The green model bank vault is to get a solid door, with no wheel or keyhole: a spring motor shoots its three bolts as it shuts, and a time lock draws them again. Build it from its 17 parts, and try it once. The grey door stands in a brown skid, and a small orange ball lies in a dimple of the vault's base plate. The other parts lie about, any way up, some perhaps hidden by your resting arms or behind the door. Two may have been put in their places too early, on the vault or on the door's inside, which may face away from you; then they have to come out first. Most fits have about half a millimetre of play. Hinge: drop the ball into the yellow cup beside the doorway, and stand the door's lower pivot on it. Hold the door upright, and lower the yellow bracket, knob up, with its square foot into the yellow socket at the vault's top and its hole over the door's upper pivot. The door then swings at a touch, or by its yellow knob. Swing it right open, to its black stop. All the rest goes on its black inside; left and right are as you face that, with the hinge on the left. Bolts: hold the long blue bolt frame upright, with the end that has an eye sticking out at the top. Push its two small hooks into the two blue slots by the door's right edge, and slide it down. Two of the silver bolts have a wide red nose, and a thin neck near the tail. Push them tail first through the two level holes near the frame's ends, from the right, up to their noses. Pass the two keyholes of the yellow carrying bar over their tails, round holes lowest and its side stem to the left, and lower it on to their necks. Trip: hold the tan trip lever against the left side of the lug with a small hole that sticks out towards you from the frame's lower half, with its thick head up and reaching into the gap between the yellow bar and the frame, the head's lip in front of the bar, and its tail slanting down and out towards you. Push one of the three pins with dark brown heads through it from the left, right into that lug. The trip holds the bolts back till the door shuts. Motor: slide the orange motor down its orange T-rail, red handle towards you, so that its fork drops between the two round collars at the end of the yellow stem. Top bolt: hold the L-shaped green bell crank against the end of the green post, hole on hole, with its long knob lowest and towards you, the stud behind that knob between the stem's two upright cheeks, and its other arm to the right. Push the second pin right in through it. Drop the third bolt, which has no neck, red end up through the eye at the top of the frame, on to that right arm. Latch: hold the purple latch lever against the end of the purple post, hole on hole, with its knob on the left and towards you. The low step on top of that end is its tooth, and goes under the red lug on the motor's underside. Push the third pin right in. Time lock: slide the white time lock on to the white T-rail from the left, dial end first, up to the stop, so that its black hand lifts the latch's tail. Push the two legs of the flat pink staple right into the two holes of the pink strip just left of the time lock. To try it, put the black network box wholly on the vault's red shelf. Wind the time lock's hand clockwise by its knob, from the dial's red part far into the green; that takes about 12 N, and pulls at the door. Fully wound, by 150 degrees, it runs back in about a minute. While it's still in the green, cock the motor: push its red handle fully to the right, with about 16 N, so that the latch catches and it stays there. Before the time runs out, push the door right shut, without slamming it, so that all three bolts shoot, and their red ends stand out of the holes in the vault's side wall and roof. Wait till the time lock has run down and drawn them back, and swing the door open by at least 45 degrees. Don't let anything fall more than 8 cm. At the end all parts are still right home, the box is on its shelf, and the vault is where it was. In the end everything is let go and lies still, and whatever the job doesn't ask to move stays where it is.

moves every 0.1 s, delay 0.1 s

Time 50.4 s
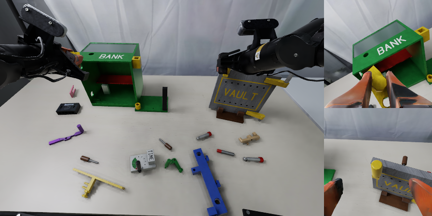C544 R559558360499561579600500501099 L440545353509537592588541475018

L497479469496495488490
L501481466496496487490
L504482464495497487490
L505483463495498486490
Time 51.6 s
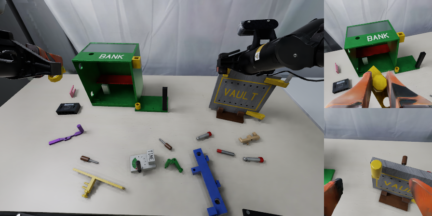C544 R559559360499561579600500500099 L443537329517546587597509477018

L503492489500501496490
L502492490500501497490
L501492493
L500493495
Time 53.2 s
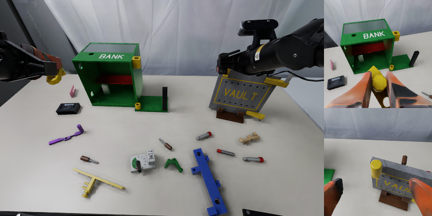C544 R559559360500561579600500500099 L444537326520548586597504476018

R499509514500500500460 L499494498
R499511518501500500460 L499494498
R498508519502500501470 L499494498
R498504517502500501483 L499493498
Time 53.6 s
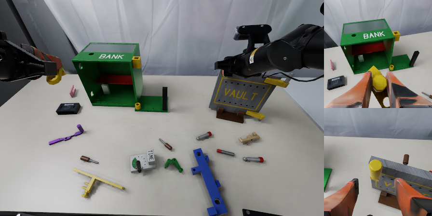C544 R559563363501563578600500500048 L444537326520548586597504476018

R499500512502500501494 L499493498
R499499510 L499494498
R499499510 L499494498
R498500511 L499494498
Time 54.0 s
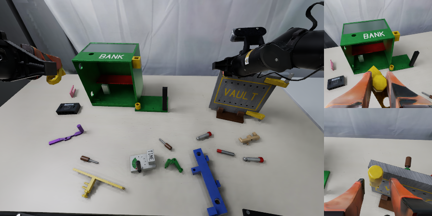C544 R559565367501563578600500499037 L444537326520548586597504476018

R498500510 L499494498
R498500509 L499494498
R498500510 L499494498
R498498508 L499496499
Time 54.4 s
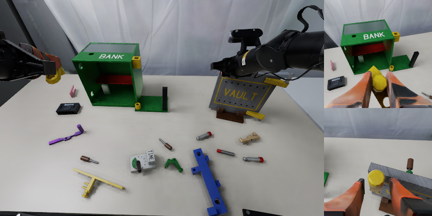C544 R559567369501563578600500499037 L444536326520547586597504476018

R499497505 L499498499
R499496503
R499495503
R499496503
R499496502
R499496502
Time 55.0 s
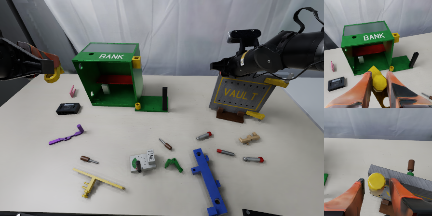C544 R559567370501563578600500499037 L444535325520546586597504475018

R499496502
R499496502
R499496502
R499496502
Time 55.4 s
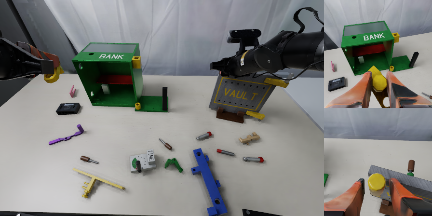C544 R559567370501563578600500499037 L444535325520546586597505475018

R499497502
R499497502
R499497502
R499497502
R499497502
R499497501
R500498501
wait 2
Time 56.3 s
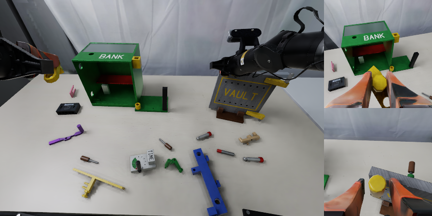C544 R559567371500562578600500499037 L444535325520546586597505475018

R500499500501500500463
R500499500501500500463
R500499500500500501478
R500500499500500500480
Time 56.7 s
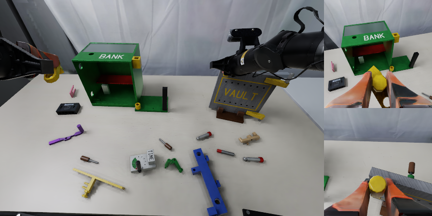C544 R559566371500561579600501499020 L444535325520546586597505475018

R500500499500500500480
R500500500500500501480
hold
hold
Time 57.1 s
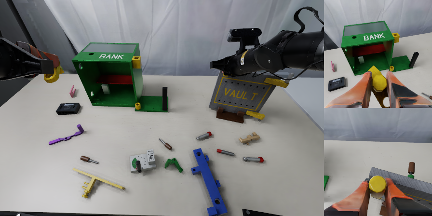C544 R559566371500562579600500499020 L444535325520546586597505475018

hold
hold
R498493502503499500490
R497486504505497499490
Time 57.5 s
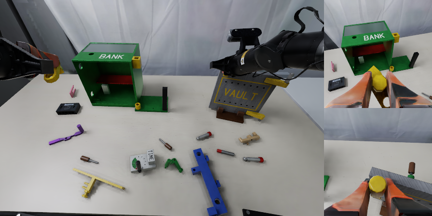C544 R559566371500562579600500500020 L444535325520546586597505475018

R495477506508496499490
R494468508510495498490
R494460508511495498490
R494453508512495498490
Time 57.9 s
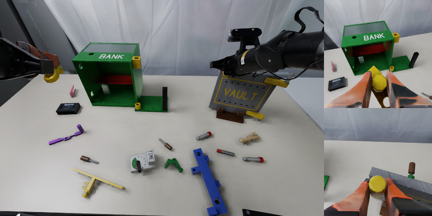C544 R559566371500561579600501500020 L444535325520546586597505475018

R494444507512495497490
R495437506512495495490
R497436504511495494490
R497437503511495495490
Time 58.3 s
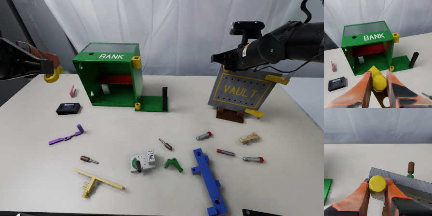C544 R558560372500562579600504497020 L444535325520546586597505475018

R496447502511494494490
R497456502511494494490
R497461502511494494490
R498462502512494494490
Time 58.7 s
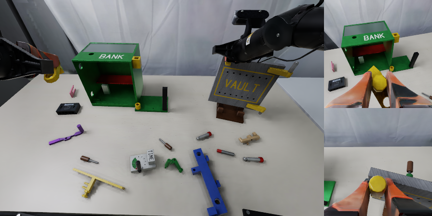C544 R558557372499562578600504498020 L444535325520546586597505475018

R498461503512495494490
R498460503512495494490
R498460503512495494490
R497460503513494494490
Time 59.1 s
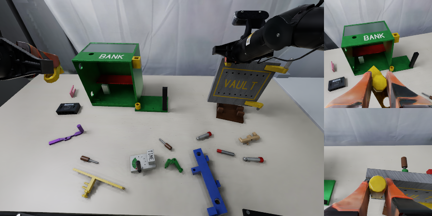C544 R558557372499563578600504497020 L444535325520546586597505475018

R497459504513494494490
R497459504513494494490
R497459504513494494490
R497458505514494495490
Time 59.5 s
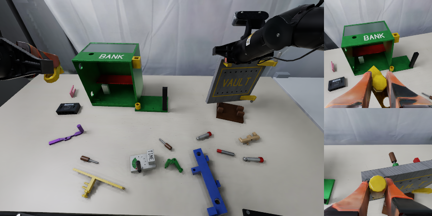C544 R558557371500563577600504498020 L444535325520546586597505475018

R496458505514494495490
R496461505513495496490
R496466505511496497490
R495469505510497499490
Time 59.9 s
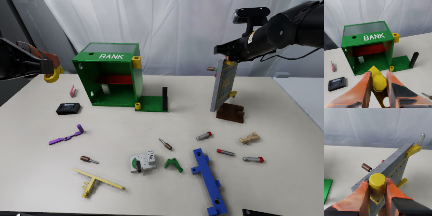C544 R559554372500561579600497502020 L444535325520546586597505475018

R494470504510498502490
R494471504510499503490
R494471504510499503490
R494471504510499504490
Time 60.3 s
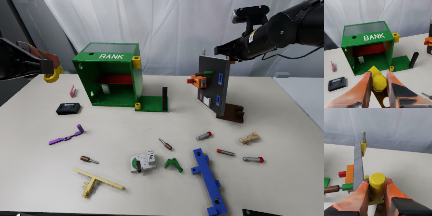C544 R559554372501561579600494504020 L444535325520546586597505475018

R494471504509500505490
R494471504509500505490
R494471504509500506490
R493471504510500506490
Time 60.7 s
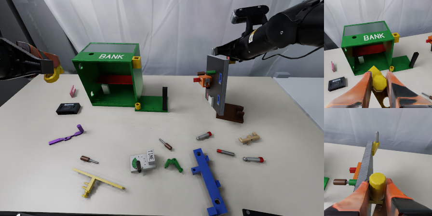C544 R559554372501561579600493504020 L444535325520546586597505475018

R494471504510500506490
R494471504510500505490
R500500500500500500490
hold
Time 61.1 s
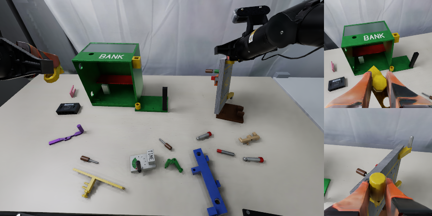C544 R559554372501561579600496502020 L444535325520546586597505475018

R499496501
R499496501
R499496500
R499496500
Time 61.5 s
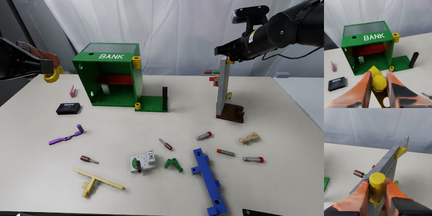C544 R559554372501561579600494504020 L444535325520546586597505475018

R499496500501501502490
R499496501501501502490
R499496501501501503490
R499496500501501502490
R499496500
R499496500501501503490
R499497500501501502490
R499496500
R498497500501501503490
R498496500
R499497500
R499497500
R499496500501501502490
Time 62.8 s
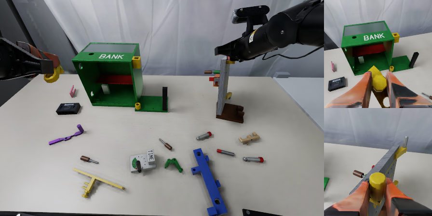C544 R560554372501561579600494504020 L444535325520546586597505475018

R498497500501501502490
R498497500501501503490
R498496500501501503490
R498497500
R498497500501501502490
R498496500501501502490
R498496500501501503490
R498497500
R498497500
R498496500501501502490
R498497500501501502490
R498497500501501503490
R498496500
R498496500
R498497500501501502490
R498496500501501503490
R498496500501501503490
R498497500
R498497500501501503490
R498497500501501503490
R498496500501501503490
R498496500501501503490
R498497500501501503490
R498497500501502503490
R498496500501502503490
R498497500501501503490
R498497500
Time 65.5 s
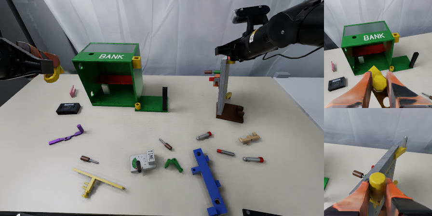C544 R560554372501561579600494504020 L444535325520546586597505475018

R498496500
R498497500
R498497500501501503490
R498496500501501503490
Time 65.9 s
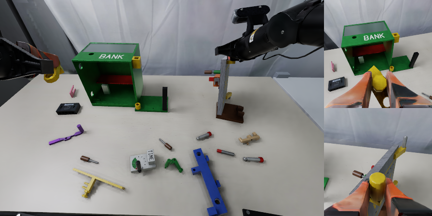C544 R560554372501561579600493504020 L444535325520546586597505475018

R498497500501501503490
R498497500501501503490
R498497500501501503490
R498496500501501503490
R498497500501501503490
R498497500
R498497500
R498497500
R498497500 L496502514503499505490
R498497500 L491505529505498509490
R498497500 L487505539508497513490
R498497500 L488511545508499516490
R498497500 L491514545508501518490
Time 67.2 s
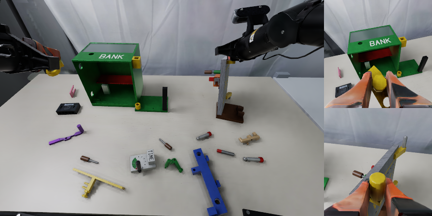C544 R560554372501561579600494504020 L441535333514542589597513478018

R498497500 L494514540507502517490
R498497500 L498518539507504517490
R498497500 L501519538507507517490
R498497500 L503518533506507514490
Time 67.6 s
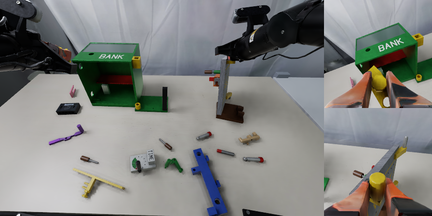C544 R560554372501561579600494503020 L439541348509538592591535477018

R498497500 L508523530505510514490
R499497500 L511527529504512514490
R499498500 L511526525503511512490
R499498500 L514529521502513511490
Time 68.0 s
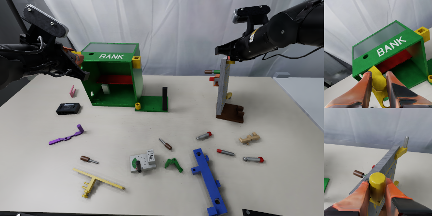C544 R560554372501561579600495503020 L441548357512536593583547471018

R499498500 L517532519502515510490
R499498500 L518532515501515508490
R499498500 L521535510499516506490
R499498500 L522537507498517505490
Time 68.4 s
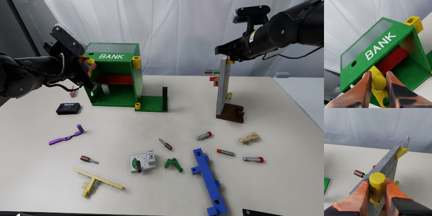C544 R560554372501561579600495503020 L446558364523536590570558459018

R499498500 L521536504498516504490
R499498500 L522539500497517503490
R500498500 L523540496497518502490
L522538494497517502490
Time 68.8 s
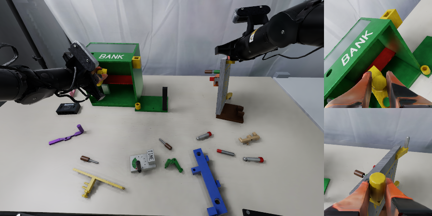C544 R560554372501561579600495503020 L452570365537539584559560446018

L522538489496517500490
L523539486495518499490
L521535485495517499490
L521535481494517498490
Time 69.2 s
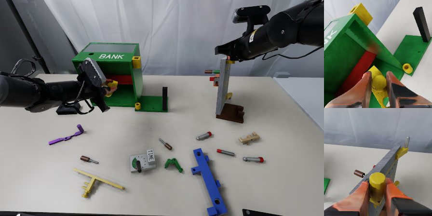C544 R560554372501561579600495503020 L459581362552543574548557434018

L521535477493518496490
L519531477493516496490
L519531473492516494490
L520531469491517493490
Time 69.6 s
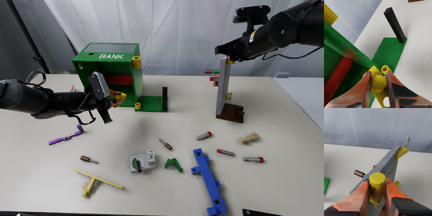C544 R560554372501561579600495503020 L465590357565545561537552423018

L517526472492514493490
L517525468491515492490
L516523465491516491490
L513519468492513492490
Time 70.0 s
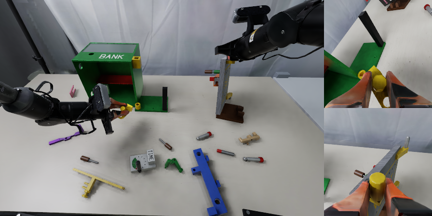C544 R560554372500561579600495503020 L470598349577544546528542414018

L512519469492512493490
L510518473493510493490
L508518475493509494490
L506513479494507495490
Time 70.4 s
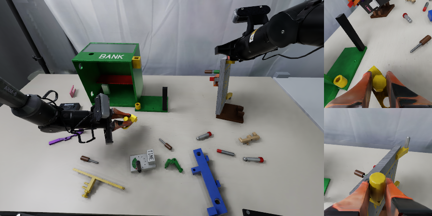C544 R560554372500561579600495503020 L473604342584541535521535409018

L504512485496504496490
L504513489497503497490
L503513490498502498490
L502511492
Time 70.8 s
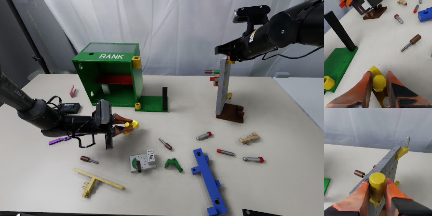C544 R560554372500561579600495503020 L474607339586540531518532407018

L502510494
L502510494
L502510494
L502508494
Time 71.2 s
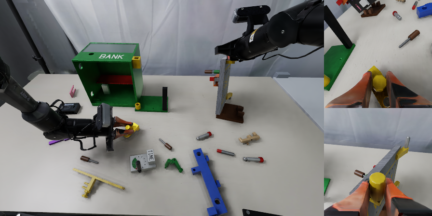C544 R560554372500561579600495503020 L474610339586540530518532407018

L503505495
L502503495
L502503494
L502503494
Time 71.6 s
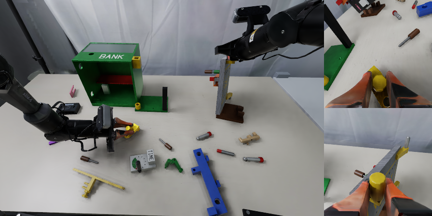C544 R560554372500561579600495503020 L474611339587539531518533407018

L502503495
L502503495
L502503494
L501503494
L501503495
L502503494
L502503494
L502503494
L502503494
L502503494497500499518
L502503494497500499518
L501503495498500499514
L501503495
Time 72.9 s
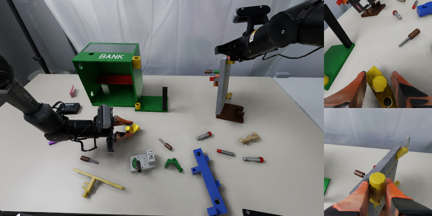C544 R560554372500561579600495503020 L474611339587539531518533407034

L501503495
L501503495
L501503495
L501502495
L501502497
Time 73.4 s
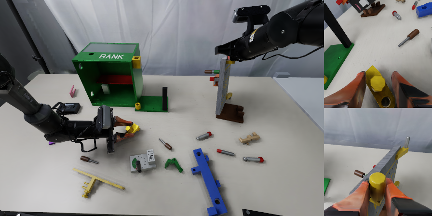C544 R560554372500561579600495503020 L474611338587539531518532407035

L487495494
L474490491
L473489491
L486473493498497498516
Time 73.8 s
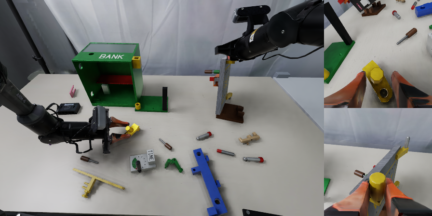C544 R560554372500561579600495503020 L468610337587539531519531407035

L498459495495492495516
L510447500493487492508
L518444504491484491500
L521443507490482490500
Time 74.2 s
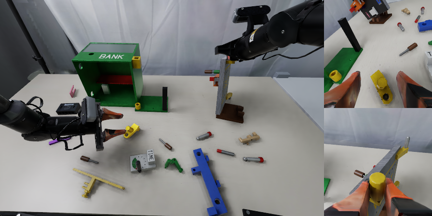C544 R560554372500561579600496503020 L470594336586534539531525408050

L521445509489480491500
L520445510489479491500
L519445511489479491500
L518445511489479491500
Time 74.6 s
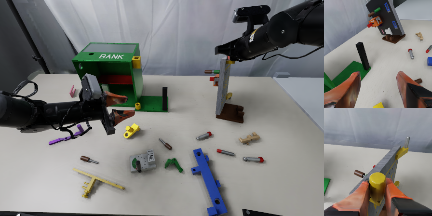C544 R560554372500561579600495503020 L477577338581531550549514414050

L518443512490479491500
L510461510493485493500
L502479508496490496500
L497493505498495499500
